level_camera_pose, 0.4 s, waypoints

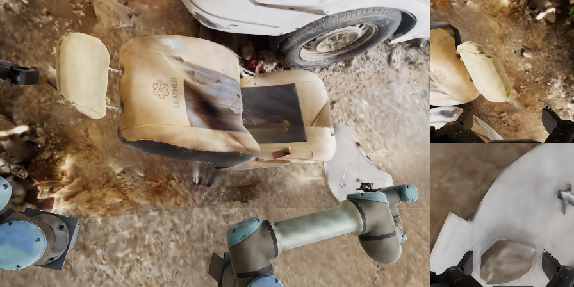R 1071 1455 78, -6 100 -2, -11 2 99, 87. L -297 681 306, 9 87 48, -98 -2 22, 88. Camera 1481, 20 95 22, 98 -20 0
R768864269494600498489502599087 L426670326509587548402498522088

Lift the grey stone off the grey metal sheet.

R767865269494600498489502599048
